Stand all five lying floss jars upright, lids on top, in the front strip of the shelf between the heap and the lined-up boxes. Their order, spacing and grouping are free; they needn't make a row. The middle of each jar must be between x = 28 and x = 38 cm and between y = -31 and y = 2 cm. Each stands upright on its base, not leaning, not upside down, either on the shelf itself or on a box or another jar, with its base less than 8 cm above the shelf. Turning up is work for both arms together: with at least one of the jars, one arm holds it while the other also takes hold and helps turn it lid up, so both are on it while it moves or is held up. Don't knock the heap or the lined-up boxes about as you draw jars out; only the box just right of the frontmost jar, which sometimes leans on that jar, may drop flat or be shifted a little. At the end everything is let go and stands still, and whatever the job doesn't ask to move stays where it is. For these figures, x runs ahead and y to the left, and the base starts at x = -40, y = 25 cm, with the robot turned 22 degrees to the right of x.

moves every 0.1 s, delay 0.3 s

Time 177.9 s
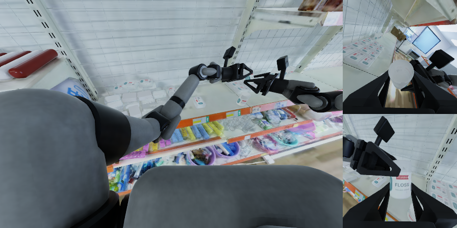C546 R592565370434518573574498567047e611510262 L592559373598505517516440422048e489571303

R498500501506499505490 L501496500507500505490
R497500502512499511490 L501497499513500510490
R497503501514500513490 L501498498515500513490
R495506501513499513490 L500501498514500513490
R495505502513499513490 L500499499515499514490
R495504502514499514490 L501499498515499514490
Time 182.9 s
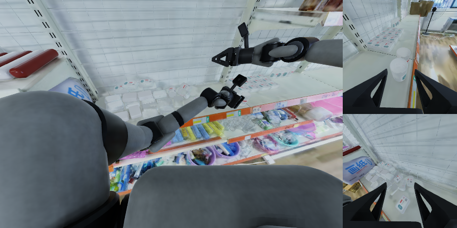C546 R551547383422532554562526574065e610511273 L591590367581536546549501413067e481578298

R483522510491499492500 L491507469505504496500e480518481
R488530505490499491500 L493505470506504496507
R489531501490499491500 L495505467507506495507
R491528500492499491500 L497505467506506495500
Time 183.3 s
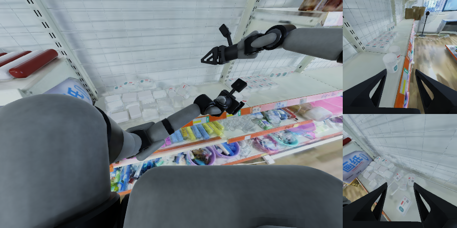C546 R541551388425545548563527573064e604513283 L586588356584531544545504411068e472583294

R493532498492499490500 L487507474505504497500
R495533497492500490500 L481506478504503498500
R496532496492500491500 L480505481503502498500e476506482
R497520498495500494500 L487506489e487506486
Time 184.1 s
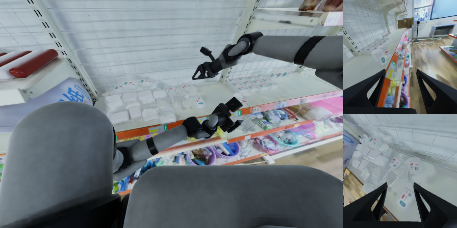C546 R534574387437571532568530567064e593517294 L578592336590517539537513408074e457589282

R499513499498501497500 L499497500
R498509499498500497500
R499509499498500497500
R500509500498500497500
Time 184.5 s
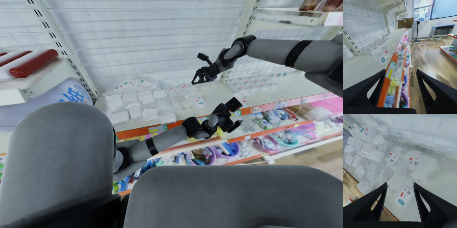C546 R535580386442576529570528566064e591519296 L578592336591517539537513408074e456589282

R500509500498500497500
R501508500498500497500
R501506499
R502504500 Le502503497
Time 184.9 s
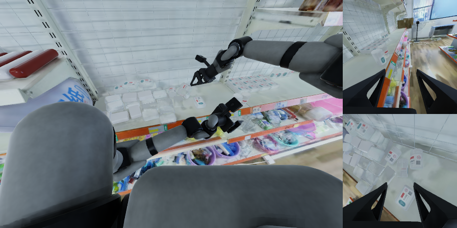C546 R534583386444578527571528565064e589520298 L578592336591517538537513408074e456589281

R502503500 Le502503497
R502502500
R502503500
R501502500
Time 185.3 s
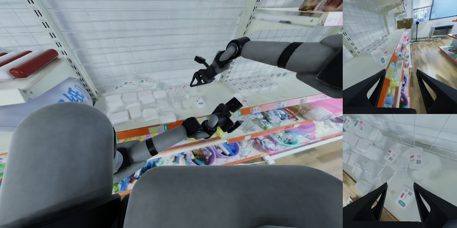C546 R533584386445580526571528565064e588520298 L578592336591516538536513408074e456590281

hold
hold
hold
hold
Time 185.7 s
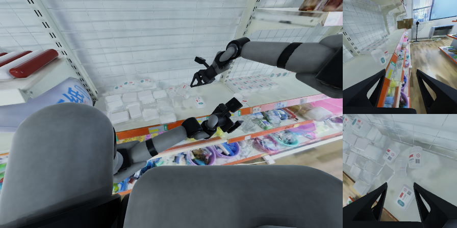C546 R534584386446580526571527565064e588520299 L578592336591516538536513408074e456590281

hold
R493512504499501498500
R487525508498501495500
R485523506498500496500
R482519505
R485520508500500498500
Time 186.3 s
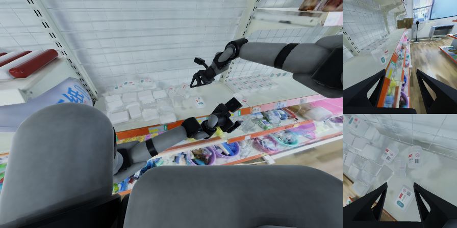C546 R534588387448582526573526564064e586521300 L578592336591517538536513408074e456590281

R488522509
R484518507
R486509507
R491505506
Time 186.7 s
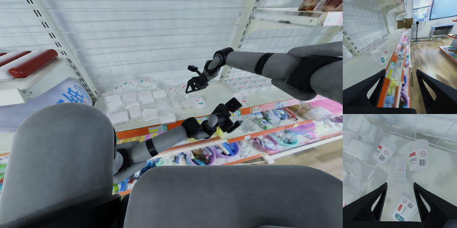C546 R529596389452584523574524563064e580526304 L578592336591517538536513408074e456590281

R495501504501500501467
R497498503501500501467
R498496503502500501481
R498496503502500501484
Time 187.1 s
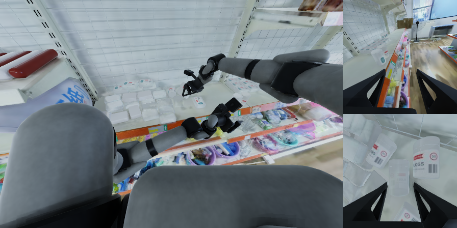C546 R525604390452585523574524563057e575530306 L578592336591517538536513408074e456590281

R499496503501501501484
R499496502501501501484
R500486500502500503490
R501477498502500504490
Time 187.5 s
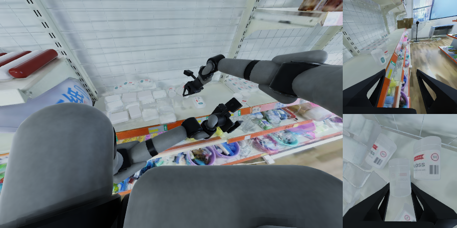C546 R524604391452585523573524564048e574530306 L578592336591517538536513408074e456590281

R507465497503501505490
R509456496504501506490e528487487
R510448495505500507490e531485484
R513447493505501508490
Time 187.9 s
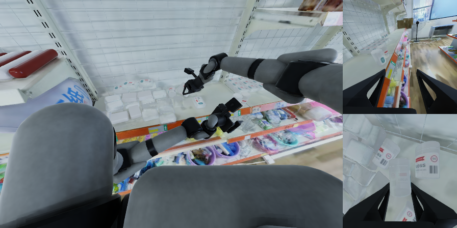C546 R524601390449583524572526564048e577529306 L578592336591517538536513408074e456590281

R511470495502501504490
R507487500
R500497501
hold
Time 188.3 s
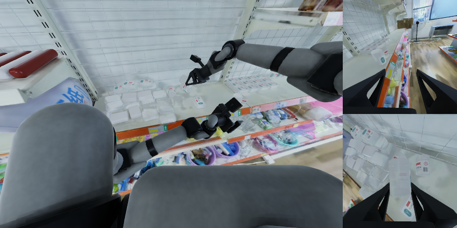C546 R527581387440575529569530565048e588524300 L578592336591517538536513408074e456590281

hold
hold
hold
hold
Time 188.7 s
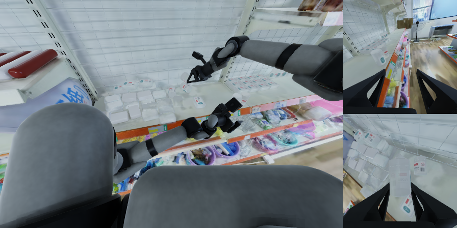C546 R527579387440575530569530565048e590522299 L578592336591517538536513408074e456590280

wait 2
R514495504503500503490
R527491508506501505490
R537489511507502506490
R537488510508502506490
R533487509508501507490
R534488509508501506490
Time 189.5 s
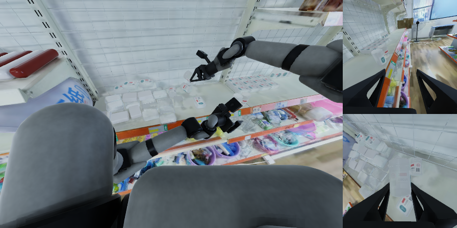C546 R531578389438572532569530566048e592522297 L578592336591517538536513408074e456590281

R536488507509501506490 L498495506497501498500
R537489504509501506490 L496490513493501496500
R538489502509502506490 L495487517491501495500
R535490495510502506490e523506477 L497485516490502494500
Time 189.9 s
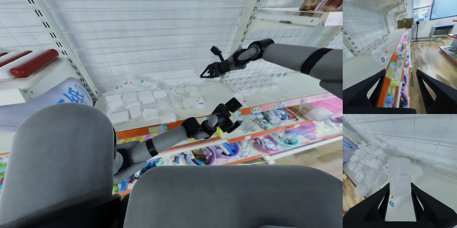C546 R545573393434563541568528568048e599523292 L578592336591517538536513408074e456590281

R533490488511502506490e525504472 L497482518488502493500
R534494484510502506490 L496483519488501493500
R533496478509503505490 L497485518488502494500
R527498471509503505490 L497487519488502494500
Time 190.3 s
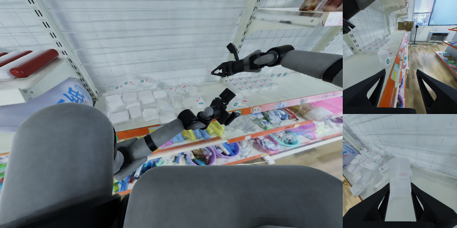C546 R560569395430550551568524569048e607524285 L576588342592515535536501407074e457590282

R523499469509503505490 L496486520488502494500
R525500469509504503490 L497483519488503494500
R524500468509504503490 L497480520488503494500
R520499469508504503490 L497479520489502495500
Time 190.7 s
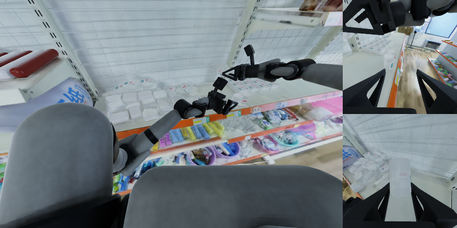C546 R572566386428535560568518571048e615522271 L573581351594512532533480408074e460590284

R519500471507504503490 L498475519488503494500
R518499472508503503490 L499471520486503494500e520490515
R514498479506503502490 L500474516489502495500e518491513
R507500488 L509470510491503495500
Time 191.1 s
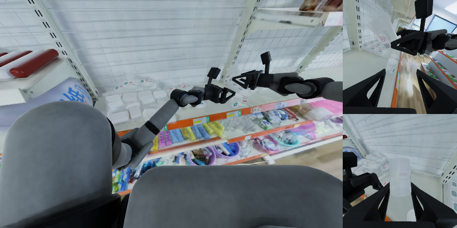C546 R580566374430524567570512570048e619518260 L570574360596509527529463412074e464588288

R499498496 L514470511490503496500
R497497499 L512469514491502496500
R497497499 L522477511495501497500
R497497499 L533491508497501499500
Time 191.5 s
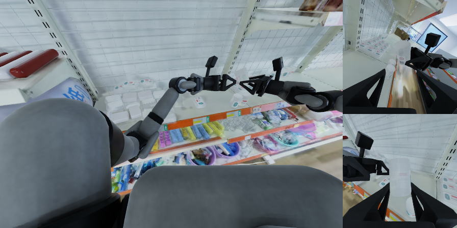C546 R586566368432519571573508568048e619516255 L570566365597507523523449417074e469585293

R497497499 L532498506498500500494
R498498499 L525496505500500500494
L513496504501499500460
L506498502501499500462
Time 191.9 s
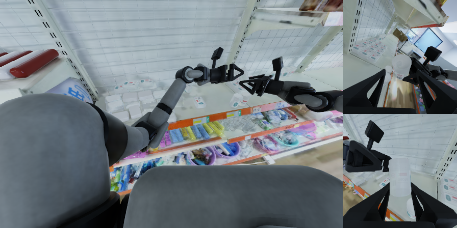C546 R585566368432518571573508568048e619516255 L578558370598505520519441422074e478579299

L502498500501500500476
L502498501500500500484
L502499501500500500484
L502499501500500500484
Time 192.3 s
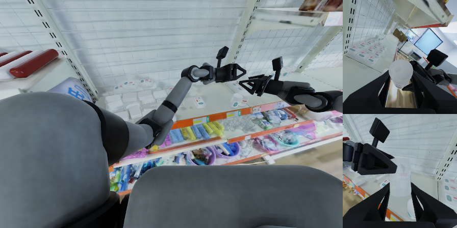C546 R585566368431518571572509568048e619516255 L584558371598505521520441422047e482576300

R499500501506500505490 L502498500506499506490
R497501502511499511490 L502498499512499511490
R495503503513499514490 L501500499515500515490
R493504504513499514490 L500502499515500515490
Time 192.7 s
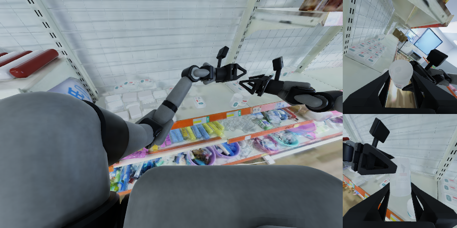C546 R585565368432516571573508568048e619517255 L584557371598505520520442421047e482576301

R493503504514499514490 L500500499515500515490
R493503503514498514490 L500500499515499515490
R493502503514498514490 L500498499515499515490
R493501503514498514490 L500498499515499514490
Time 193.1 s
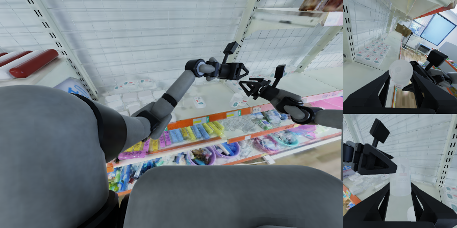C546 R585566369432490572572508569048e620525260 L585557371596518522528462412047e480570304

R492501503514499513490 L500499499515499514490
R492501503514499513490 L500500498515500515490
R493501502508498508518e496529506 L499499499509499509490
R494501501503498503518e499514501 L499498500503499503490
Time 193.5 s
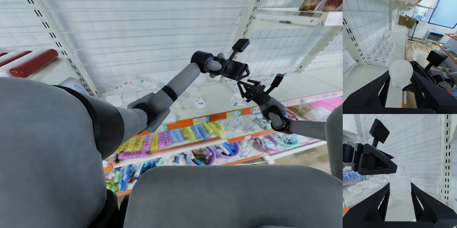C546 R584566370436463567570508571048e620539266 L586557370591531528533486407047e478563306

R497500499500499500515
hold
hold
hold
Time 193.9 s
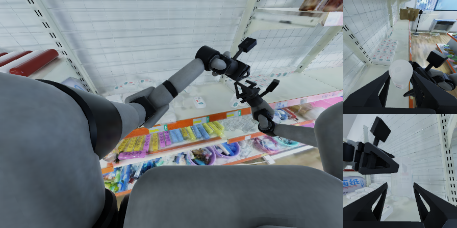C546 R582566370439450562568508573063e618548268 L586557370587538532534499406047e477559307

hold
R510506491497500497505 L499505498500499500490
R518512481494500494505 L497511498500497500490
R524517474493500492500 L495516498500496500490
R516513482495500495500 L495513500499497501490
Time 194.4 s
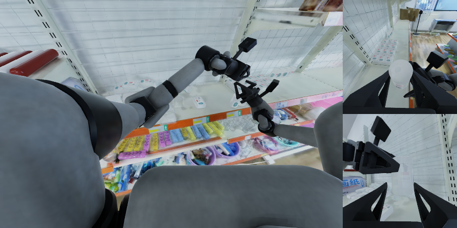C546 R582566370439450562568508573064e618548268 L586557370587538532534499406047e477559307

R508495482494500495500 L494516499500496500490
R502479478493500494500 L493522497500494500490
R507470475493502491500 L492531496499492500490
R509478486496502493500 L493522500499494500490e499519491
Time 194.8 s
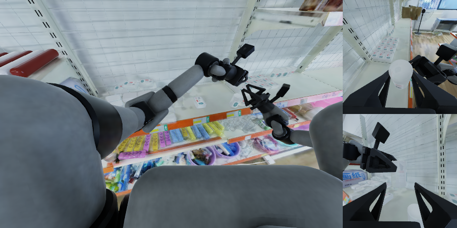C546 R589571362436461566569508572068e621540262 L585562369585538535538500408047e476563306

R501479490495501494500 L496520500500496500490
R494474491493501494500 L498526498500497500490
R492463488494501492500 L498533498500496500490
R499472493497502494500 L496526500500496500490
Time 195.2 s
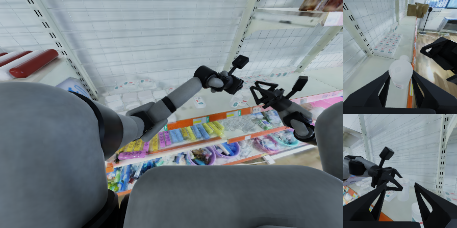C546 R591562354433473569570507571068e621523254 L583572367582539542546500411047e475571302

R490481503495502494500 L498522503
R480486512491502493500 L501523503
R472475515493500491500 L502529503e505512492
R485477511498501494500 L502520501e505510493
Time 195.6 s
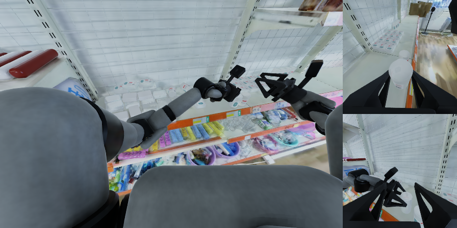C546 R588552352432484572572506569068e619511247 L583580366581537545549500413047e475576299

R485488513496501495500 L502516500
R479495520493501495500 L505511500
R471488525495500494500 L505513501
R477489516498499496500 L503513499
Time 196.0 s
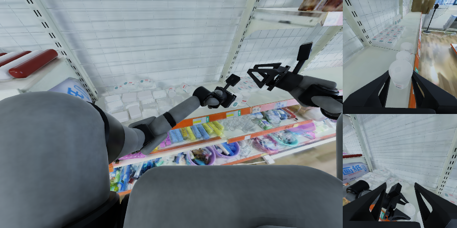C546 R580546356432498573573506568068e617506244 L582590367579539547551501414047e475579297

R479495517496500496500 L502509499
R477497523495501495500 L503506500
R471492527496500495500 L503508500
R480495518497500497500 L503507499
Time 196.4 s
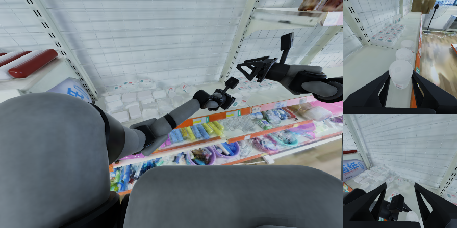C546 R572544363432507573574505567068e618508247 L583594368579538547551501414047e476580296

R483498520496500496500 L502503499499501500518
R480500525495501494500 L502501499499501500518
R473497529495501494500 L502501499499501500515
R478497519497500497500
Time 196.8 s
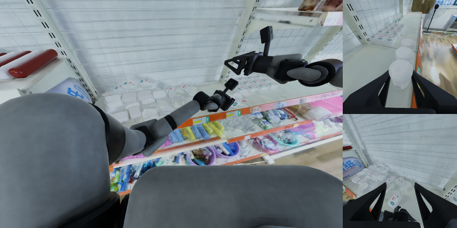C546 R562544372434518572574506567068e619514255 L583596368579538547551501414048e476581296

R480500519496500496500e495520528 L493497495499501500505
R481506524493501493500e491522534 L484492491500500500505
R473509527492500493500 L480487488
R478508517495500496500 L484496493
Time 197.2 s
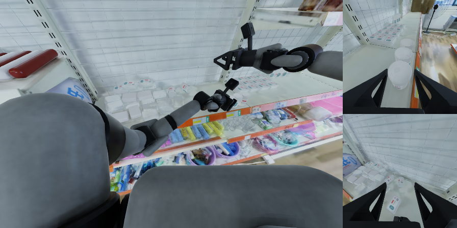C546 R554545380436529571575504566068e618521267 L584595367580538547550501414064e476581296

R480508515495500495500 L484498486500501500500
R482517517491500491500 L481494476502502499500
R480521518490500491500 L481492474503502498500e476512484
R479522512491500492500 L490502470504504497508e481514481
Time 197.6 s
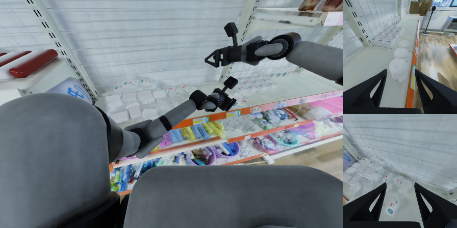C546 R546549389440541568576503565068e613528279 L579591363581536546549501413067e470582294

R484526510491500491500 L498508466507505496508
R488530509491500491500 L502508464507506496505
R489532506490500492500 L502506467507506496505
R489532503490499492500 L502506469508506495505
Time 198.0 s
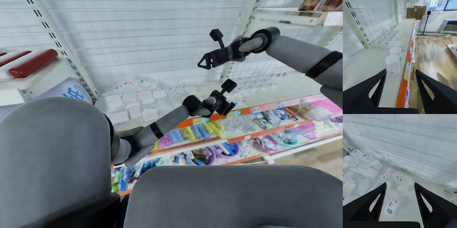C546 R541556394445555563577502564068e606529288 L574587355583531545546504411070e463585289

R489531502490499492500 L503508470507505495500
R491519501494499495500 L501507479504503497500
R491514501495499497500 L499501493
R494514501495499496500 L499497500
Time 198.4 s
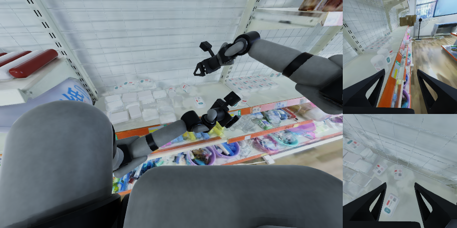C546 R539571397456571555578501563068e597531296 L577590339590520540538512408077e457588283

R496517500495499496500 L499497501
R493514499495499497500 L499497501
R495510500496499497500 L499497501
R496508500497499498500e492504505 L499497500e501503496
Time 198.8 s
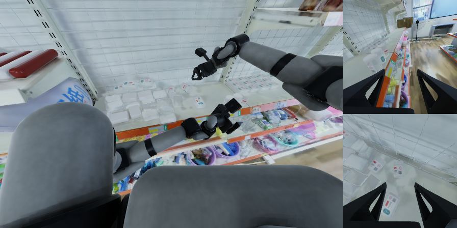C546 R537578398460577550578500563068e592532300 L577592335591518538536513408077e455589281

R495508499497499498500e493504504 L499497500e501503496
R495509499497500499500
R496509499497500499500
R497507500497500499500
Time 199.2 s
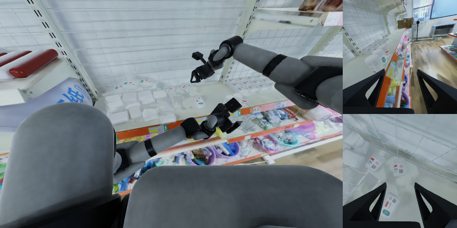C546 R536582398463581546578499563068e588533302 L577591335591516539537514408077e455590280

R498505500
R497501499
R498500498
R498500498
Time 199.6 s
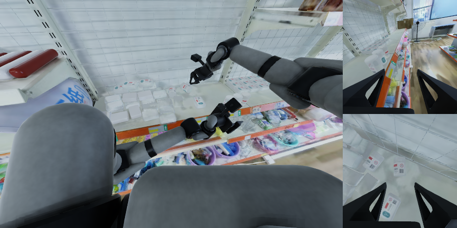C546 R536585399465582544578500563068e586534303 L577591335591516539537514408077e455590280

R498500499
hold
hold
hold
hold
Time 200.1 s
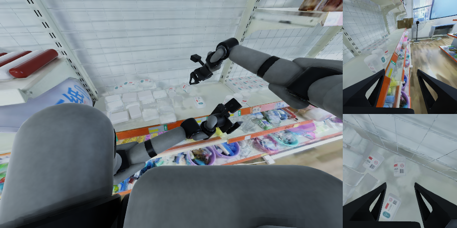C546 R536585398465583544578500563068e586534304 L577592335591517539537514408077e455590280

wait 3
R496511506498499498500
R491522512496498496500
R485526513496498497500
R481523512498497499500
R483518511
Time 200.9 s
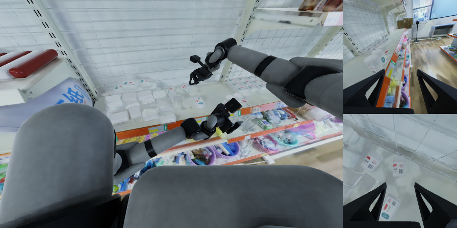C546 R536588400467585542578500563068e583534305 L577592335591516539537514408077e455590280

R488517510
R490515508
R492514506
R493509505
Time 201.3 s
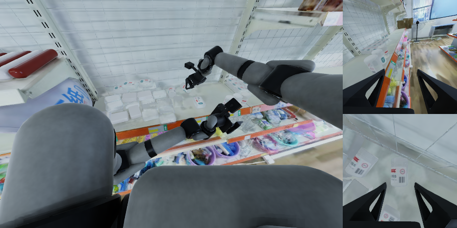C546 R532597404468587538576500565068e572535309 L577592335591516539537514408077e455590280

R494506505
R496503503500500501463
R498500502500500501463
R499499501500500501476
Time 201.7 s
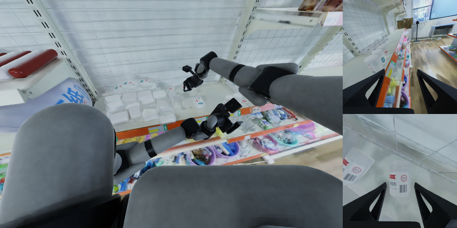C546 R529604406469587538576499565068e566537310 L577592335591516539537514408077e455590280

R499498502500501501484
R499498502501501501484
R499498501501500500484
R501489499502500501490
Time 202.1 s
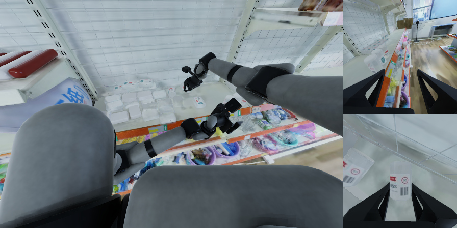C546 R528604407468587537576500565047e564537310 L577592335591516539537514408077e455590280

R504478498503500502490
R509466496505501503490
R513458496507501503490
R514451495508501504490
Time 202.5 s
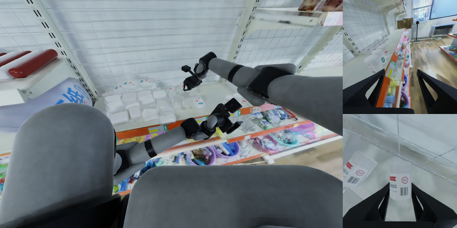C546 R527603407466586538576501565047e565537310 L577592335591516539537514408077e455590280

R514448493508501504490
R511467496505501502490e521498492
R508485501e508502497
R503501500
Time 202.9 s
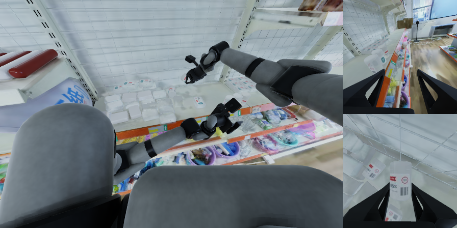C546 R528588404460581544575501566047e578535307 L577592335591516539537514408077e455590280

R499506497
R498502498
R498500498
R499499499
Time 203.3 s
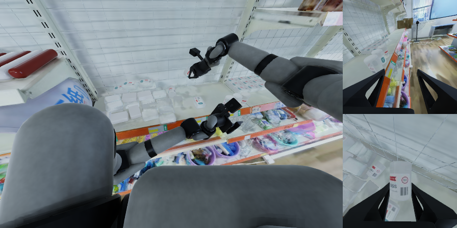C546 R532579404459578548576500565047e584534305 L577592335591516539537514408077e455590280

hold
hold
hold
R515494498503500503490
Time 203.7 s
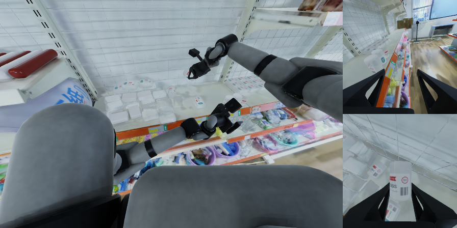C546 R531580403459578548576500565047e584534305 L577592335591516539537514408077e455590280

R527488496507499506490
R540485496509500508490
R530493497505501505490
R527491496505500506490 L497495506496501498500
R523485493508497508490 L493490513493501496500
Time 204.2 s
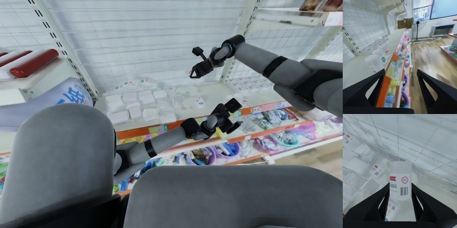C546 R534577402455574550574500567047e589535302 L577592335591516539537514408077e455590280

R533481492510497509490 L491486515491500495500
R530490496506500505490 L495492506494501497500
R525493490505499506490 L495492508492501496500
R520488483508497509490 L492489513489501494500
